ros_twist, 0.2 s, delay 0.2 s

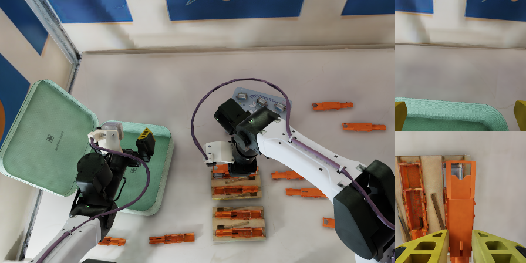R 306 -6 67, 0 20 -98, 100 5 1, 18. L 362 271 166, 97 -12 -22, -9 -99 11, 93. Camera 11 7 856, 45 11 -89, 5 -99 -10

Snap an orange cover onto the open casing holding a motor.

right_twist: {linear: {x: -0.002, y: 0.000, z: 0.001}, angular: {x: 0.00, y: 0.00, z: 0.00}}
right_gripper: {position: 0.003}
left_twist: {linear: {x: 0.000, y: 0.000, z: 0.000}, angular: {x: 0.00, y: 0.00, z: 0.00}}
left_gripper: {position: 0.093}
